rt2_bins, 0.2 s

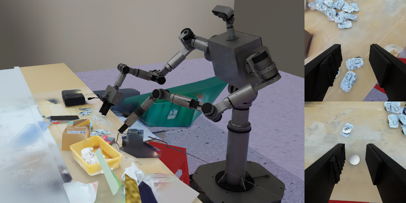R 644 -311 30, 53 8 -84, 15 -99 0, 33. L 593 -25 33, 51 -41 -76, -63 -78 0, 44. Camera 1035 1682 831, -32 -88 -34, -94 34 0

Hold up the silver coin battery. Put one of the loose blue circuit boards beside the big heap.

0 127 127 121 128 128 128 142 129 129 123 128 128 128 102
